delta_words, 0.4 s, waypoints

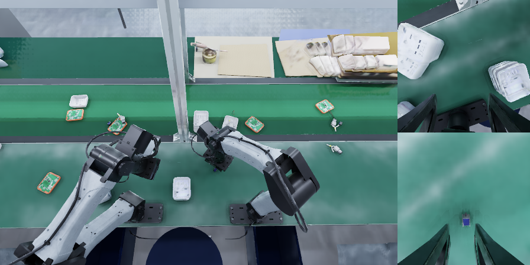R 77 823 290, -1 100 0, 81 1 -59, 31. L -170 682 239, 11 95 30, 94 0 -35, 60. Camera 866, 1 88 47, 100 -1 0

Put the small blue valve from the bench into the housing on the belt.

R right 4 down 6 near 10 tipnear 1 tipright 1 close 1 L right 0 close 1
